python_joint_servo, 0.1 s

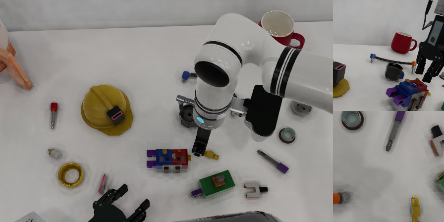R joints 70 104 -136 -56 69 77 170, 353 -83 61, 1 1 -100, -90 44 0, 30. L joints 21 -111 123 68 -137 -42 124, 256 69 58, 62 -71 -34, -66 -70 26, 52. Camera 98 21 775, 43 -5 -90, -12 -99 0
right.servo_j([1.214, 1.813, -2.379, -0.980, 1.198, 1.345, 2.975])
right.gripper.move(0.030)
left.servo_j([0.362, -1.935, 2.145, 1.195, -2.390, -0.728, 2.171])
left.gripper.move(0.052)

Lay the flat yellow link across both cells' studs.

right.servo_j([1.195, 1.809, -2.388, -0.990, 1.189, 1.336, 2.975])
right.gripper.move(0.029)
